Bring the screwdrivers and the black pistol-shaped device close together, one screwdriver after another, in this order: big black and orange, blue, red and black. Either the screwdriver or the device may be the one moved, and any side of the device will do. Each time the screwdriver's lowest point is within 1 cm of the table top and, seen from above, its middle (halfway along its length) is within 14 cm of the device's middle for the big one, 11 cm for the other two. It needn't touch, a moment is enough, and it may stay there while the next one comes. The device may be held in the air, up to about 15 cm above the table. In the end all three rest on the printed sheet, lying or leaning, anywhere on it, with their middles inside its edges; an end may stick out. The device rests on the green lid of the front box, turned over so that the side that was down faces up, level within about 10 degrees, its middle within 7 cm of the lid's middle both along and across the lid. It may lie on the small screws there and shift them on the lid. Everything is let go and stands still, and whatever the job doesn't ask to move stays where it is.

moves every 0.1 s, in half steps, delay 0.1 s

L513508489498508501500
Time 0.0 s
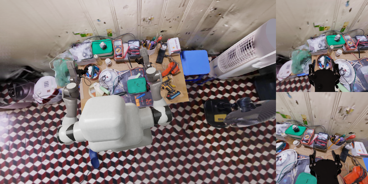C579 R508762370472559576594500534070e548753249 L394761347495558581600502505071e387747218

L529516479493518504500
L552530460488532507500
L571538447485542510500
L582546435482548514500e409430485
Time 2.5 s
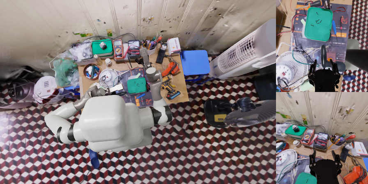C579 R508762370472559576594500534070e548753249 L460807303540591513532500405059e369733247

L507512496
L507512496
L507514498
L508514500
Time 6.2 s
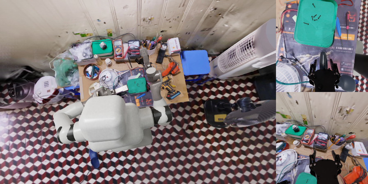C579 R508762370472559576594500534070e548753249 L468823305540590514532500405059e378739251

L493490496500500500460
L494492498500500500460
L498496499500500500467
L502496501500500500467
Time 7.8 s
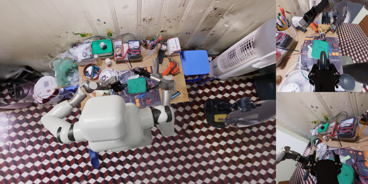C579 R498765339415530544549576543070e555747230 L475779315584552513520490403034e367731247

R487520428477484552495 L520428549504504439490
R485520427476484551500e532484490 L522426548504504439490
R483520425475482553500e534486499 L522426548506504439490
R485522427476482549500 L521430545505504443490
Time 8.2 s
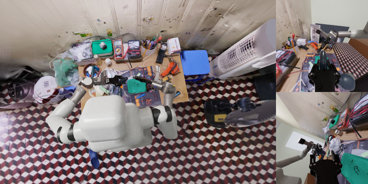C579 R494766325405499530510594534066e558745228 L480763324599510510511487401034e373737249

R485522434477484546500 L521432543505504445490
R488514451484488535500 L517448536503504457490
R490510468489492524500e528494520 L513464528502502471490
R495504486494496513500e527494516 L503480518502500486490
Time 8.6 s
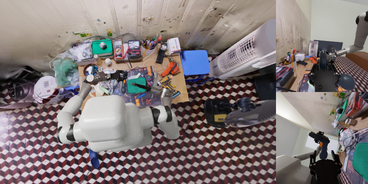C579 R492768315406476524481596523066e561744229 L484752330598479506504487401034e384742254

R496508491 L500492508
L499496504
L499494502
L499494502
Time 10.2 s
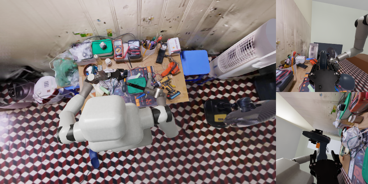C579 R477768317406476525480596520066e558746231 L484751331597477506504488401034e386743255

R473490507501500502460
R489494503501500502460
R498500501500500500460
R500502500500502500460
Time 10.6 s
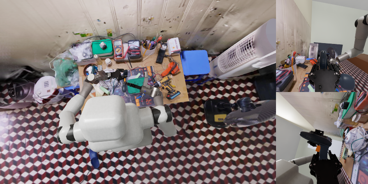C579 R474766317406474524479596521042e556747232 L483751331597477506504488401034e386743255

R500504500500502500460
R500504500500502500460
hold
hold
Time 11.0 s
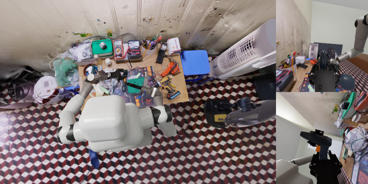C579 R474766317407474525479595521042e555747232 L483751331597477506504488401034e386743255

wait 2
L500500500500500500525
L500500500500500500525
L500500500500500500522
R500490500 L499504502499500502505
R499490502
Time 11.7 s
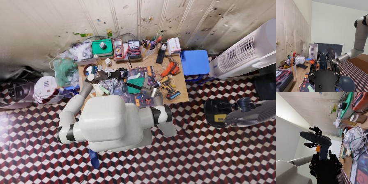C579 R474768317406475525480596521042e555747232 L484751331597477506503488401058e386743255

R499492502
R500496500
L482506499
L461510498
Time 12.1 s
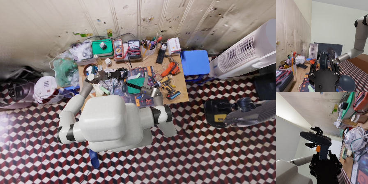C579 R474767317407475525480596521042e555747232 L483751331597477506503488401058e385743255

L429524495
L409536492
R507504504504494493490 L405554491
R514510508510490486490e537494533 L410564490e478484504
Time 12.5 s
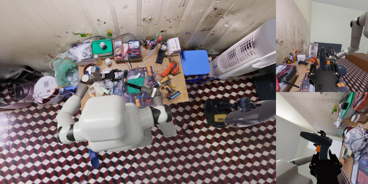C579 R474767317406476524481596522042e558747234 L467757329597477505503489401058e381740254

R529520516522484473490e559488556 L432556490e465464530
R538530519527478464490 L453546491
R547532525533474457490 L480526490
R548532528533474455490 L494516492499504504500
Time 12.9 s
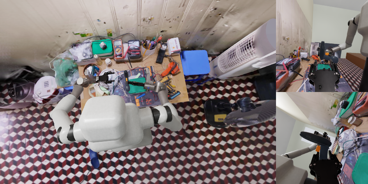C579 R481772320400495507498593537042e568744245 L457765328597477507504488401058e376735258

R550532530535474456490 Le494486515
R550532530535472456490e561454581 L499504498
R552532531535472456490e557446580
R556534532535472454490
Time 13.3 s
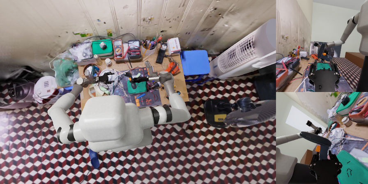C579 R490779325404527490516579560042e579736259 L457766327597477506504488401058e375732261

R554534531534474453490
R552530531535474456490
R550530530535472456490
R552528531535472456490e526448551
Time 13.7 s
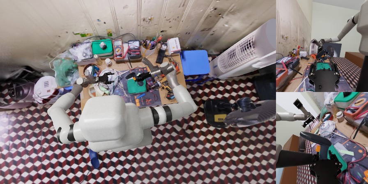C579 R501787331421559483524555580042e585728270 L457766327597477506503488401058e374732261

R549526532534472458490e522450548
R555528534535472456490
R551528533535472456490
R549526532535472456490
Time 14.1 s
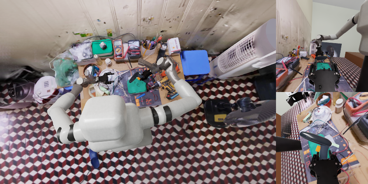C579 R511793336447584487519527594042e588720278 L457766327597477506503488401058e374732261

R546526529531476461490
R543524526528478464490
R522518502522484471490 Le495490509
R501510480516488479490e510484503 Le495490509
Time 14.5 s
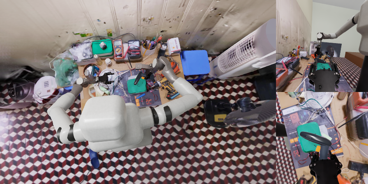C579 R519798340472596499508504600042e589717280 L457765328597476507504488401058e374731262

R474506445508492492490e510490492
R460504425503496497490
R446504402
R442504395
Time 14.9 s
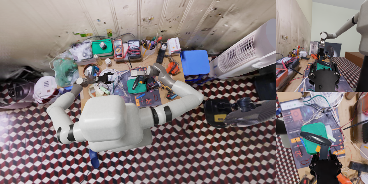C579 R512798327476597501505500600042e590716278 L457766327597477506503488401058e374731262

R467504402
R495504412
R530504438
R542504453
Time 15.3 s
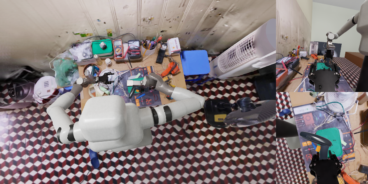C579 R508798309475597500504501600042e593716273 L457766327597477506503488401058e374731263

R533504494
R515504521
R486500565 Le496492507
R469500589 Le496490507
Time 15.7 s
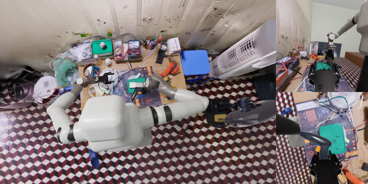C579 R511799311476597499504502600042e593714273 L457765328597476507504488401058e374730263

R464502594
R470508585
R483526553
R492538529
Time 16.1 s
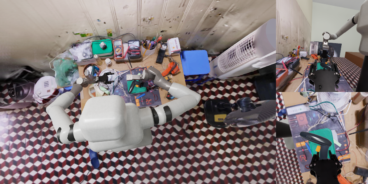C579 R505801326475597500504501600042e587721280 L457766328597477506503488401058e374730264

R500530508
R503512505
R503504503
R503504503
